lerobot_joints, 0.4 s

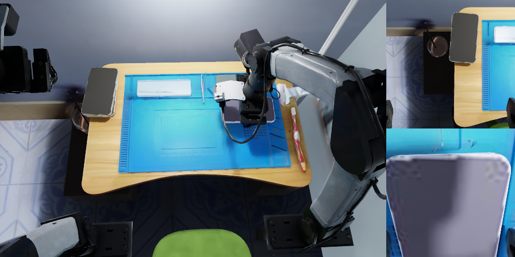R joints 20 111 76 -54 -3 -69, 327 -144 25, -1 5 -100, 100 -2 -1, 98. L joints 13 77 97 -85 7 11, 270 313 296, 44 -1 -90, 1 -100 2, 98. Camera -10 40 723, 37 -5 -93, -4 -100 3
{"right_j1.pos": 20.0, "right_j2.pos": 110.9, "right_j3.pos": 75.5, "right_j4.pos": -54.2, "right_j5.pos": -2.7, "right_j6.pos": -68.9, "right_grip.pos": 100, "left_j1.pos": 13.4, "left_j2.pos": 77.0, "left_j3.pos": 97.4, "left_j4.pos": -84.9, "left_j5.pos": 6.6, "left_j6.pos": 11.0, "left_grip.pos": 100}

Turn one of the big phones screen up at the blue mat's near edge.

{"right_j1.pos": 20.0, "right_j2.pos": 110.7, "right_j3.pos": 76.1, "right_j4.pos": -55.0, "right_j5.pos": -2.7, "right_j6.pos": -68.9, "right_grip.pos": 57, "left_j1.pos": 12.9, "left_j2.pos": 77.5, "left_j3.pos": 96.5, "left_j4.pos": -85.6, "left_j5.pos": 11.0, "left_j6.pos": 9.9, "left_grip.pos": 100}
